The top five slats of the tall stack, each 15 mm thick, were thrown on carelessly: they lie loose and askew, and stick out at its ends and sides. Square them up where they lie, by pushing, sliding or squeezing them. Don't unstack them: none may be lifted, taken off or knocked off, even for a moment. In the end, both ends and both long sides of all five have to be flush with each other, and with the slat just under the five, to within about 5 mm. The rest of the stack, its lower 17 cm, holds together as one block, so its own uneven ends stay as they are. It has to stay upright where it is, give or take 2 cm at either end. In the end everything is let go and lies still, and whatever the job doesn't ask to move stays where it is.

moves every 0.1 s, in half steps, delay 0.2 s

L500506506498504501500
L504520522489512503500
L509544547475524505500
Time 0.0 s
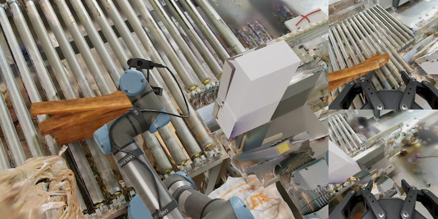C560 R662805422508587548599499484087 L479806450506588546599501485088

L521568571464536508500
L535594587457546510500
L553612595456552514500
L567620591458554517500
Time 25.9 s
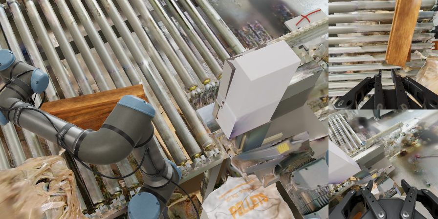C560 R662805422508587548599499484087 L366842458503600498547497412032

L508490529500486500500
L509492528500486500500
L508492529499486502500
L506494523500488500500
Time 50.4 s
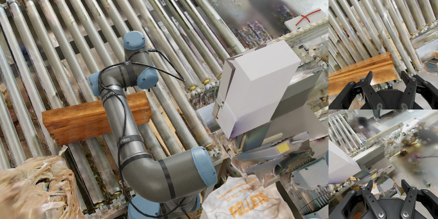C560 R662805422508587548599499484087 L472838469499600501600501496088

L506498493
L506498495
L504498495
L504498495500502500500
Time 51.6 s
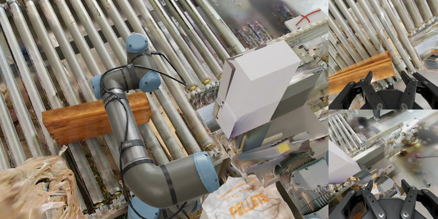C560 R662805422508587548599499484087 L474837466499600503600502492088

L506500495500502500500
L503500497499548502500
L502500499499594502500
L500500500499626504500
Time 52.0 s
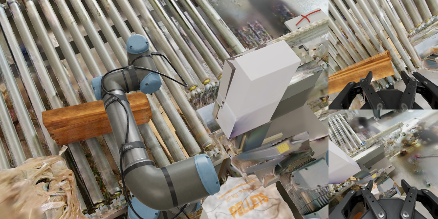C560 R662805422508587548599499484087 L475836465499600503597502476088

L502500501499624504500
L500500500499618504500
L500500500499612504500
L500500500499568502500
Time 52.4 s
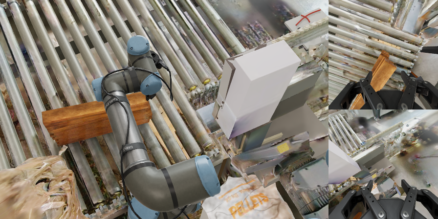C560 R662805422508587548599499484087 L475836465499600503559503419088

L500500500499528502500
hold
hold
hold
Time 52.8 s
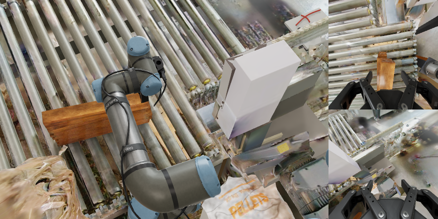C560 R662805422508587548599499484087 L475836465499600503533503406088

hold
L500512500506502502500
L498524501512502503500
L496532501515502505500
L496526501513502504500
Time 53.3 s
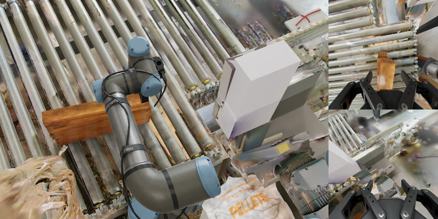C560 R662805422508587548599499484087 L475838465497600506532507405088

L496526499513502504500
L496528501513502504500
L496532501515502505500
L496526501513502504500
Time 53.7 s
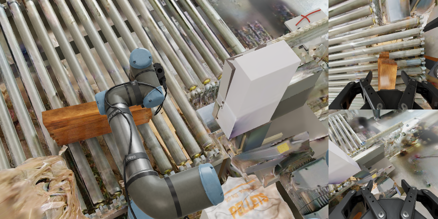C560 R662805422508587548599499484087 L474844465495599515530516406088

L496526499513502504500
L496526501513502504500
L496532501515502505500
L496526501513502504500
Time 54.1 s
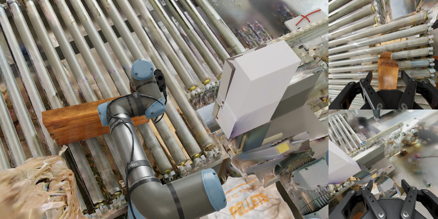C560 R662805422508587548599499484087 L473849466492597524528525407088

L496526505508500502500
L497524510
L494518519
L493508525496500499500
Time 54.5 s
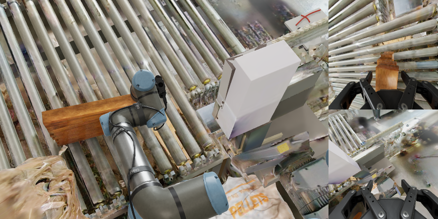C560 R662805422508587548599499484087 L473853467491595529528531409088

L489500530
L491500531494500498500
L491502524
L493500525494500498500
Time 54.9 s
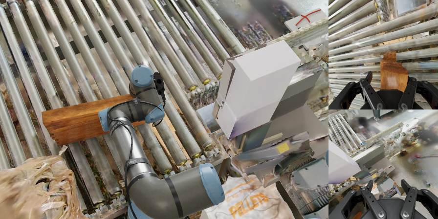C560 R662805422508587548599499484087 L471854471491596527528529408088

L491500524494500498500
L493500525494500498500
L495502517
L497502512
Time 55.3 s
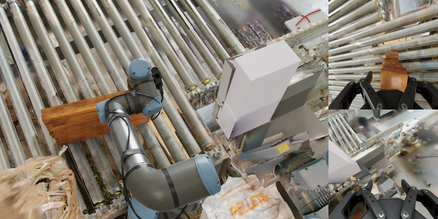C560 R662805422508587548599499484087 L469854476492597524528525407088

L498500508
L499500504
L503496490487500494500
L506494479474500490500
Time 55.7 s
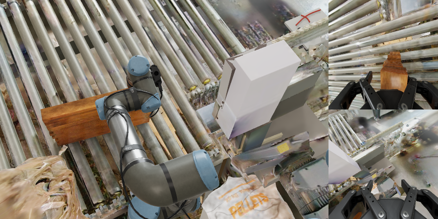C560 R662805422508587548599499484087 L469854477492597524528525407088

L507484475462500489500
L506480479460500488500
L503482488471500491500
L501492496485500495500
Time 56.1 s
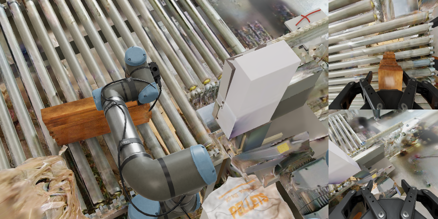C560 R662805422508587548599499484087 L470852473499600503529504404088

L498500499496500499460
L500500500500500500460
L500502500500500500460
L500500500500500500475
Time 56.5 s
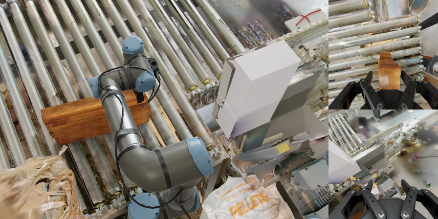C560 R662805422508587548599499484087 L470851473501600497529497404072

L500500500500500500489
L500500500500500500493
L499500502500500500493
L500500500500500500493
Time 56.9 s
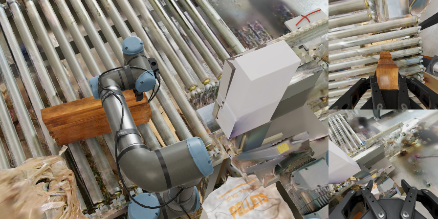C560 R662805422508587548599499484087 L471851473501600497529497404053

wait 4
L500500500500500500535
L500500500500500500535
L500500500500500500535
L500500500500500500523
L500500500500500500512
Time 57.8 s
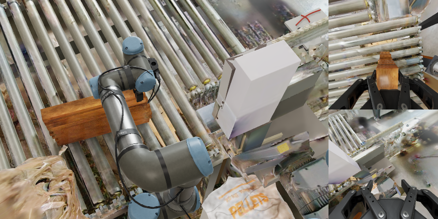C560 R662805422508587548599499484087 L471851473501600497529497404076

hold
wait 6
L501472502
L503444503
L505418504
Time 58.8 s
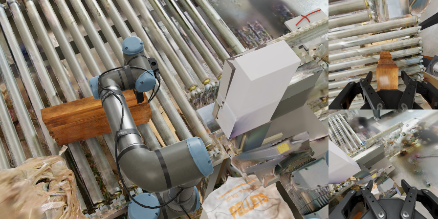C560 R662805422508587548599499484087 L471850472501600497529497404088

L506416500
L504444499
L502476501
hold
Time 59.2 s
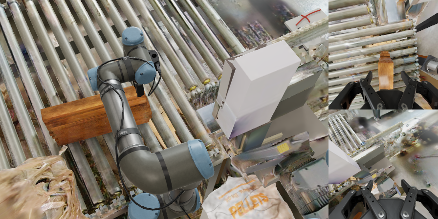C560 R662805422508587548599499484087 L472836473501600497529497404088

hold
L494498498
L483494489503500497500
L464488475506502493500
L448484457510502488500
L436480448514502488500
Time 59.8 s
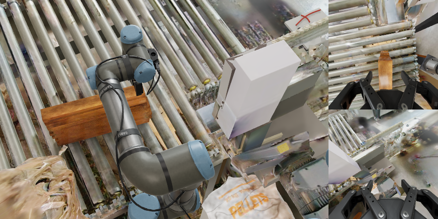C560 R662805422508587548599499484087 L469835471503600498529498404088

L430478435519502487500
L425476428524504488500
L427476422528504491500
L430478421531504495500
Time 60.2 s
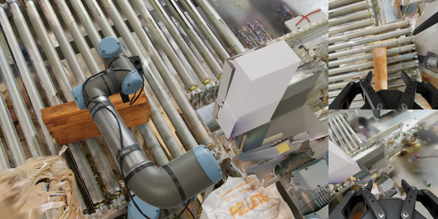C560 R662805422508587548599499484087 L456831460510599509527506404088

L434480420534504500500
L439482424536504506500
L444486429536504513500
L448490437534504518500
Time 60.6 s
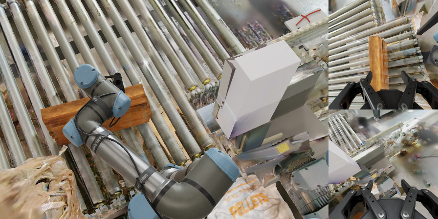C560 R662805422508587548599499484087 L443827444511594532524529407088

L450492443531502522500
L455496449528502525500
L457498456526500526500
L459500463521500529500
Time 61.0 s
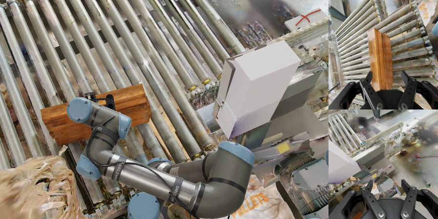C560 R662805422508587548599499484087 L435826434501588548518547414088

L464500468517498528500
L468502474512500524500
L477502481508500517500
L486502490503500509500
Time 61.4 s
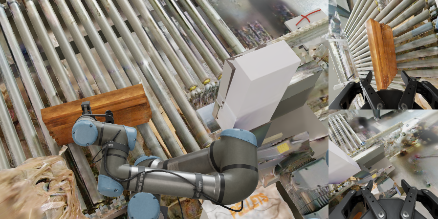C560 R662805422508587548599499484087 L428826428486580558509559420088

L495502496
hold
hold
hold
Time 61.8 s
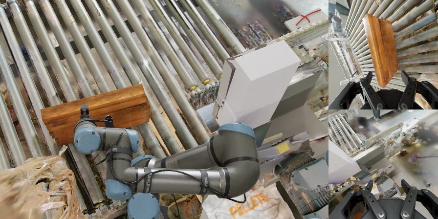C560 R662805422508587548599499484087 L426826427482579559506561421088

hold
hold
hold
hold
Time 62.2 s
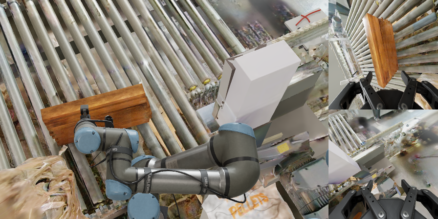C560 R662805422508587548599499484087 L426826427482579559506561421088

hold
hold
hold
hold
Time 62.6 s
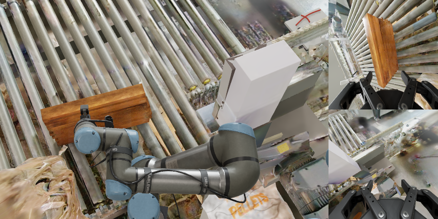C560 R662805422508587548599499484087 L426826427482579559506561421088

hold
hold
hold
hold
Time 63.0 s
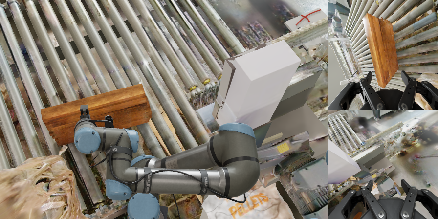C560 R662805422508587548599499484087 L426826427482579559506561421088

done
